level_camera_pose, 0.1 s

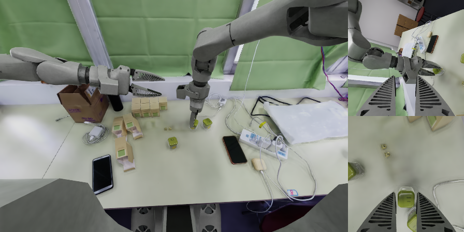R 108 570 481, 0 100 0, 33 0 94, 53. L -54 334 460, 94 29 18, -23 92 -31, 53. Base. Head 0 48. Camera 619, 1 74 67, 100 -1 0
R527643370500600500533500594053 L486584365594529518477592469053 B500500500 E500500

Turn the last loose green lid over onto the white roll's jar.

R528638370501600500533500594055 L486584365594530517477592469054
